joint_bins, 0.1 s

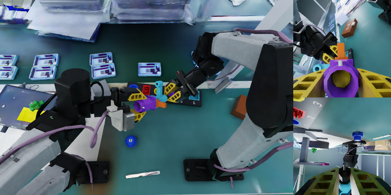R joints 5 108 71 -82 -52 48, 235 -80 122, -37 76 -54, -87 -48 -9, 14. L joints -21 54 24 1 58 67, 180 11 189, 13 -96 -25, -76 7 -65, 38. Camera 22 2 590, 41 -1 -91, -2 -100 0

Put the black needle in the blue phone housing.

127 130 129 128 129 126 0 128 128 128 128 128 128 54
